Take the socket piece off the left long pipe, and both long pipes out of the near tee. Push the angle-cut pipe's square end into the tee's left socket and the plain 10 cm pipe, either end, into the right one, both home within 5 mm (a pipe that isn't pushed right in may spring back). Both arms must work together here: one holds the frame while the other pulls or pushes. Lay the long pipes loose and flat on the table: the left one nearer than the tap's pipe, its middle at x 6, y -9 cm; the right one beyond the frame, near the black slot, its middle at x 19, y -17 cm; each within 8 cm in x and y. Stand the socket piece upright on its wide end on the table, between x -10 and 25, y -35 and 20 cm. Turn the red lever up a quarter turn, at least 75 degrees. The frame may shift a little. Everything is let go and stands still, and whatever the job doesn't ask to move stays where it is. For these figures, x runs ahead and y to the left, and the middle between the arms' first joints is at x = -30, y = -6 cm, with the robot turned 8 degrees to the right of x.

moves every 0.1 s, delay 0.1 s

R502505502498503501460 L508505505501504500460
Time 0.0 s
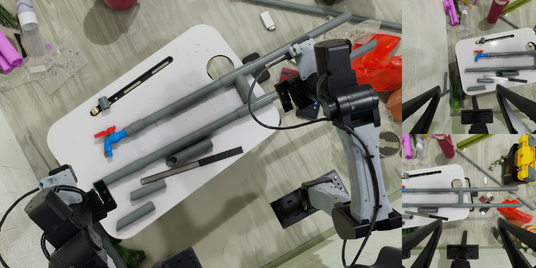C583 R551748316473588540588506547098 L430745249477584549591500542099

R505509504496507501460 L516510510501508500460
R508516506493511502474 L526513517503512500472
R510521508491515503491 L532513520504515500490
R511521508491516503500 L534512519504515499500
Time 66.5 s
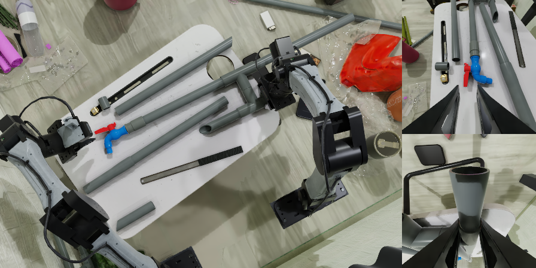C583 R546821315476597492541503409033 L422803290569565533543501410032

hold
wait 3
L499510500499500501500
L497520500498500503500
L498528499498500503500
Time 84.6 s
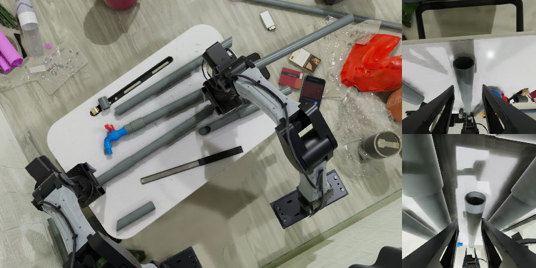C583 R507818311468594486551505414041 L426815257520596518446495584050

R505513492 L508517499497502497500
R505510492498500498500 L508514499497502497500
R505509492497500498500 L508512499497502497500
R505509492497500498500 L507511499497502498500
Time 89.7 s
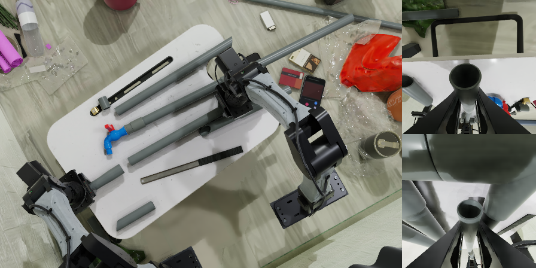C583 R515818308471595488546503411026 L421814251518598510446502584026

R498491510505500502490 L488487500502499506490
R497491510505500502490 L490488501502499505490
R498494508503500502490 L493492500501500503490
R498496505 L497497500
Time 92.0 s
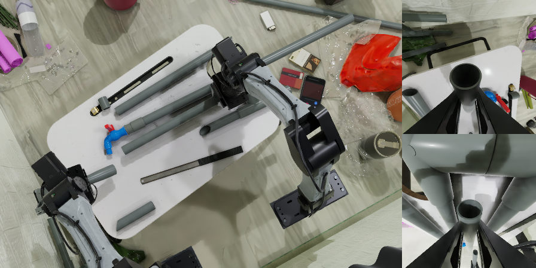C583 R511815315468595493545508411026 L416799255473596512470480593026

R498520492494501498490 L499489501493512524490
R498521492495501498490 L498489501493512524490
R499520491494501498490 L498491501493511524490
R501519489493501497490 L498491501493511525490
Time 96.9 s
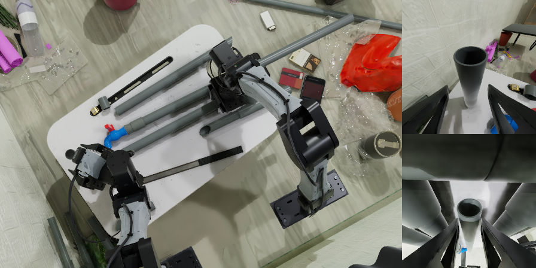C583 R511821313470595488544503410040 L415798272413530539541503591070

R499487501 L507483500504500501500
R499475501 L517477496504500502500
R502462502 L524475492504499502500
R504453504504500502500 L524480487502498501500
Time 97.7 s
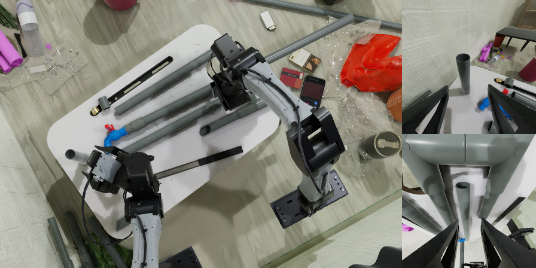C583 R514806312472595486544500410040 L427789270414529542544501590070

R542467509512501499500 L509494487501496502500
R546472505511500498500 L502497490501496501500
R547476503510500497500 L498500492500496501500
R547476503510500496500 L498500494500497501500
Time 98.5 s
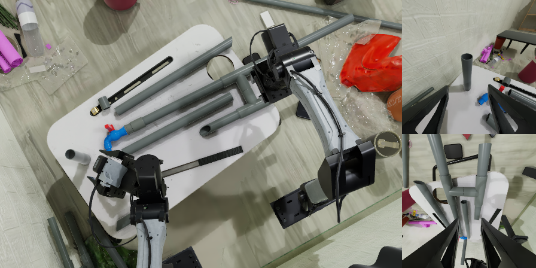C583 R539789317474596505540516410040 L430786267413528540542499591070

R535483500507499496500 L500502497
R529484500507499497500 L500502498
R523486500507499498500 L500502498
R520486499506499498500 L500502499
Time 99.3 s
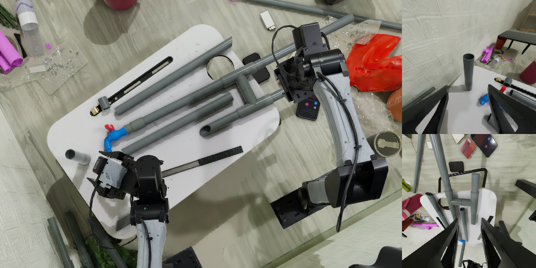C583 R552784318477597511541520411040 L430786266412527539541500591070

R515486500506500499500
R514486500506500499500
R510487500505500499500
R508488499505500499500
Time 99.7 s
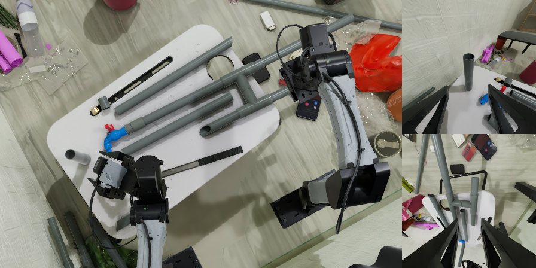C583 R554783318477597513541521411040 L430786266412527539541500591070

R507489500505500499500
R507489500505500499500
R507489500504501499500
R507489499504501499500
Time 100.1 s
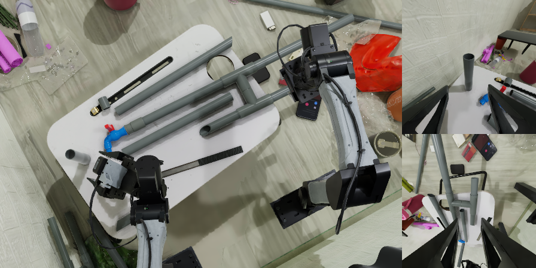C583 R555783318477596513541522411040 L430786266412527539541500591070

R505491500504501499500
R503494501
R501498501
R501500500
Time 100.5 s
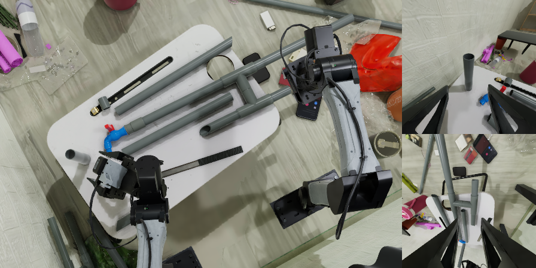C583 R556780318478596517541525412040 L430786266412527539541500591070

hold
hold
hold
hold
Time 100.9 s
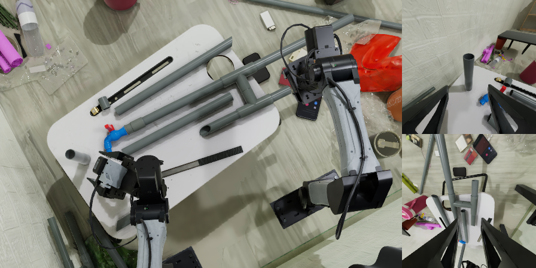C583 R556780318478596517540525412040 L430786266412527539541500591070

hold
hold
hold
hold
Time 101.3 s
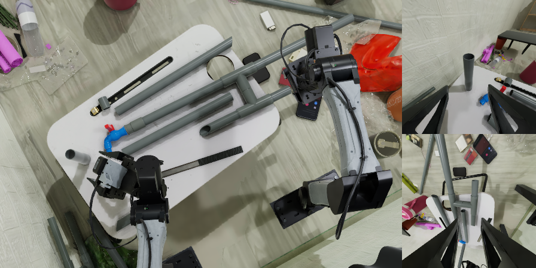C583 R556780318478596517540525412040 L430786266412527539541500591070

hold
hold
hold
hold
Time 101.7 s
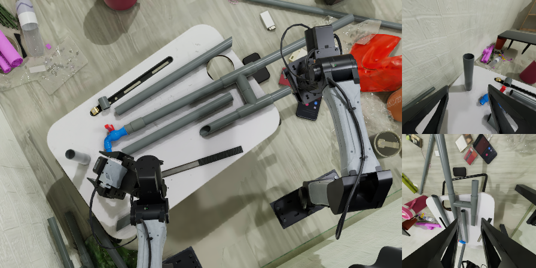C583 R556780318478596517540525412040 L430786266412527539541500591070

done
